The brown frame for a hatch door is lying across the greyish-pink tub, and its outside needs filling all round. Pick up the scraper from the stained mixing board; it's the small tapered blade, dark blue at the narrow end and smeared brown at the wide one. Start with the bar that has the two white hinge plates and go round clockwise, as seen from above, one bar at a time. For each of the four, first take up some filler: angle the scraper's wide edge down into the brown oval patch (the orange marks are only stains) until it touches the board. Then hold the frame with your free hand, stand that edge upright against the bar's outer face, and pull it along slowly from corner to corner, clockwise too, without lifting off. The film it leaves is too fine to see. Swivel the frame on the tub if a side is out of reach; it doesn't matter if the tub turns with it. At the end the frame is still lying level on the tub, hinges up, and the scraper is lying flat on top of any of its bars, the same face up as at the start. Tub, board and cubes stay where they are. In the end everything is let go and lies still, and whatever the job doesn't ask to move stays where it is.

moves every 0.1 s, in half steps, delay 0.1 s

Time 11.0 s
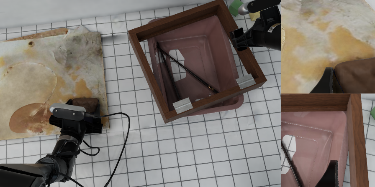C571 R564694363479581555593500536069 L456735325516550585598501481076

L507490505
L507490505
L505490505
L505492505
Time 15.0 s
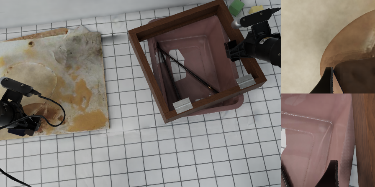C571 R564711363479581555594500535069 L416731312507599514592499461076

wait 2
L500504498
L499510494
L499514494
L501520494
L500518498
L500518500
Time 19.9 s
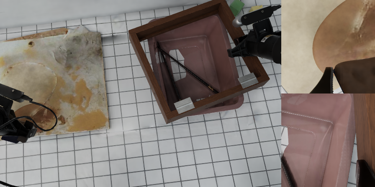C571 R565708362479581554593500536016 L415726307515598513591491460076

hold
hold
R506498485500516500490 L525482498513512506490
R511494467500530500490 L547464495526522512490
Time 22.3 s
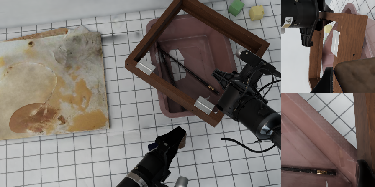C571 R563710331532583546581501441016 L526700294565528571484596477076

R507522507503494492490 L594522547548496503490
R505514507501492494490 L543508525528496500490
R505512505499492492490 L509494507512496498490
R505510505499492492490 L502490502507498497490
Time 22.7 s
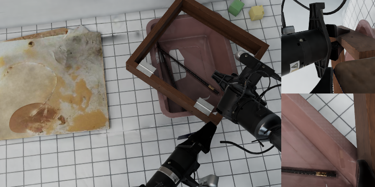C571 R563711332532582547581502441016 L538704299564517575481598494076

R505510505499492492490 L502492500507498497490
R505510505499494492490 L502494500505498497490
R504508503499494494490 L502496500
R502508500499496496490
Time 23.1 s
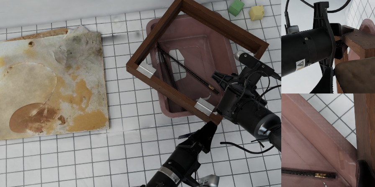C571 R563711333532581549582501443016 L538703299564514576483598496076

R502508498
R502506498
R505506497
R505506497
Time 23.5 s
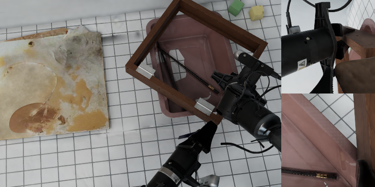C571 R563711333532581549583502444016 L538703299564514576483598497076

R503506496
R503506496
R503506496
R503504496
R503504496
R503504496
R503504496
R502504498
R502504498
R502504498
R502502498
R502502498
R502502498
R502502498 L501500504
L505500509500502502490
L506502513
L504506515
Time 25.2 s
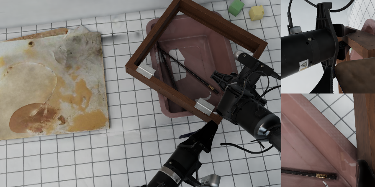C571 R563712333532581549583501444016 L539703300564513576484599497076

L506508515
L506510513499504504490
L506508511
L505506509
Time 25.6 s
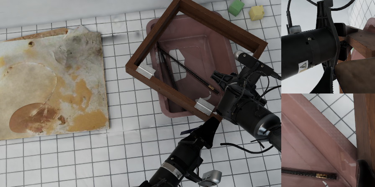C571 R563712333532581549583501444016 L539703302564513576483599498076

L503506507
L503506505
L503508505
L503506507
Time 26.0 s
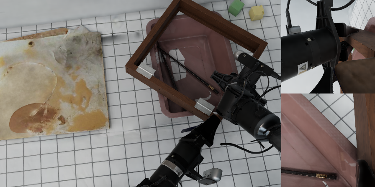C571 R563712333532581549583501444016 L540703303564513576483599498076

L503506507
L503506507
L503506505
L503508507
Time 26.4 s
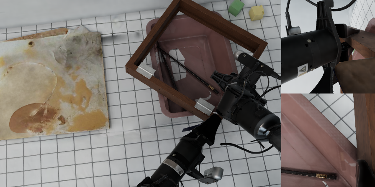C571 R563712333532581549583501444016 L540703304564513576483599498076

L503508507
L500500500500500500490
L500500500
hold
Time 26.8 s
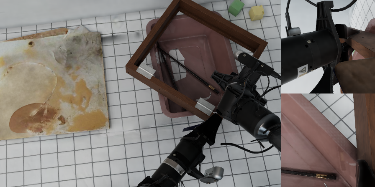C571 R563712333532581550583501444016 L541703304564513575483599498076

hold
L497500506
L495502507497500504490
L492502511
L492502511
L487498518
L478496523
L470496526
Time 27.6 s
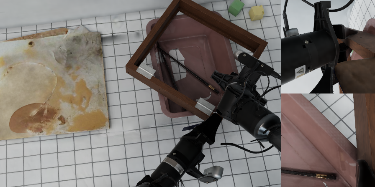C571 R563712333532581550583501444016 L541704304565514574481598498076

L461494530
L457494532
L457492530
L456490526
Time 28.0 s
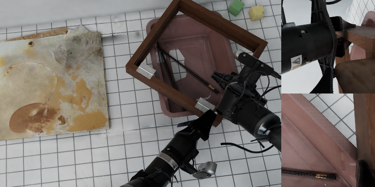C571 R563712333532581550583501444016 L537704307566515574480598497076

L456490524
L462490525
L468490521
L471490520
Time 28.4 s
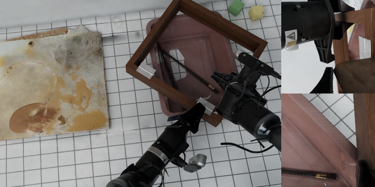C571 R563712333532581550583501444016 L531704311564516575480598496076

L466490523
L466490525
L466490527
L466488527
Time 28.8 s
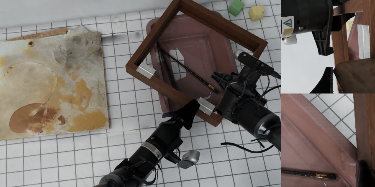C571 R563712333532581550583501444016 L528704313566516574480598497076

L463488529
L459488530
L457488530
L457486530
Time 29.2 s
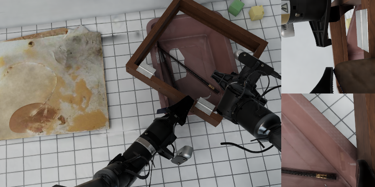C571 R563712333532581550583501444016 L524704316566516573480598496076

L461486530
L463486531
L461486528
L459486530503496496490
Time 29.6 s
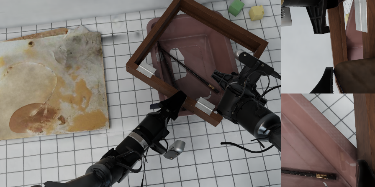C571 R563712333532581550583501444016 L520704319566516573480598496076

L457486530503494496490
L458486526503496496490
L460484524503496496490
L462484523
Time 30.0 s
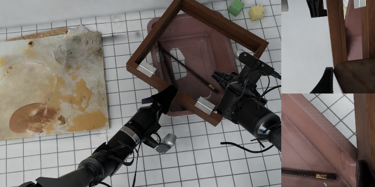C571 R564712333532581550582502443016 L514704323565516574480598496076

L466486521
L469486518
L473486520
L477488521
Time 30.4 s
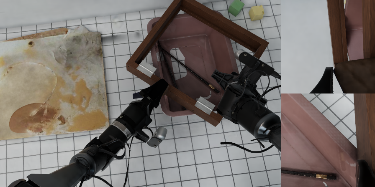C571 R564712333532581550582502443016 L509704327564516575480598496076

L478488523
L476488523
L472488526
L467490529
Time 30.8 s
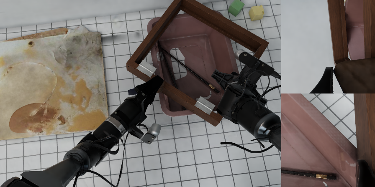C571 R564712333532581550582502443016 L507704329565516574480598496076

L469490532
L471490534
L469490534
L462492537
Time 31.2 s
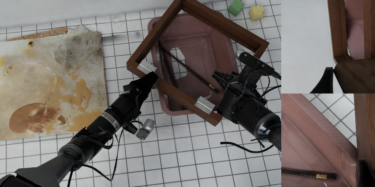C571 R564712333533581549582502443016 L504704331566516573480598496076

L458492536502494498490
L460490534502496498490
L465490533
L467492529
